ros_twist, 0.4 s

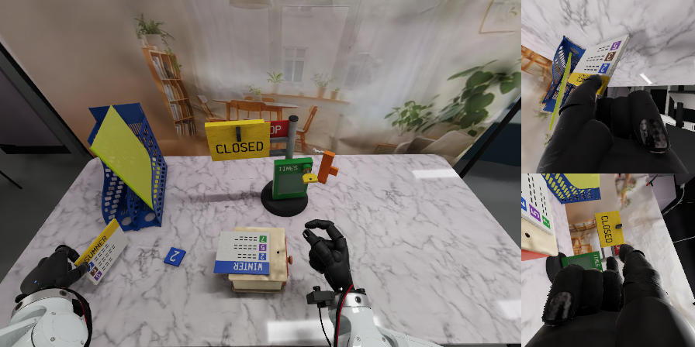R 350 -119 242, 59 46 66, -80 28 52, 22, tips 19 -122 196, 20 -154 194, -3 -121 122, 12 -123 89, 27 -118 103. L 321 430 147, 78 -17 -60, 20 98 -1, 5, tips -2 133 209, -14 145 195, -22 118 121, -8 119 114, 8 117 107. Camera 90 -12 704, 68 0 -73, 0 -100 0

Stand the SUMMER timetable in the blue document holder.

right_twist: {linear: {x: 0.000, y: 0.000, z: 0.000}, angular: {x: 0.00, y: 0.00, z: 0.00}}
right_gripper: {position: 0.026}
right_thumb: {thumb_x: 0.000, thumb_y: 0.000, thumb_z: 0.000}
right_index: {index_x: 0.000, index_y: 0.000, index_z: 0.000}
right_middle: {middle_x: 0.000, middle_y: 0.000, middle_z: 0.000}
right_ring: {ring_x: 0.000, ring_y: 0.000, ring_z: 0.000}
right_little: {little_x: 0.000, little_y: 0.000, little_z: 0.000}
left_twist: {linear: {x: 0.084, y: 0.033, z: -0.024}, angular: {x: -0.08, y: -0.12, z: 0.29}}
left_gripper: {position: 0.000}
left_thumb: {thumb_x: 0.000, thumb_y: 0.000, thumb_z: 0.000}
left_index: {index_x: 0.000, index_y: 0.000, index_z: 0.000}
left_middle: {middle_x: 0.000, middle_y: 0.000, middle_z: 0.000}
left_ring: {ring_x: 0.000, ring_y: 0.000, ring_z: 0.000}
left_little: {little_x: 0.000, little_y: 0.000, little_z: 0.000}
